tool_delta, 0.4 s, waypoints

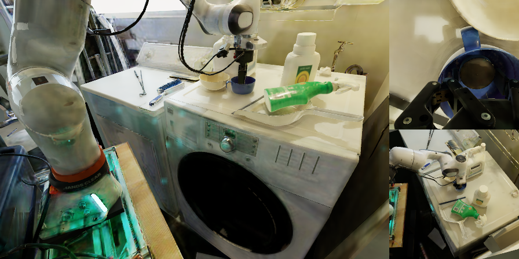R 188 338 802, 0 100 0, 26 0 96, 55. Camera 441, -4 57 82, 100 7 0

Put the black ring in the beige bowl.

R499501500500501500497
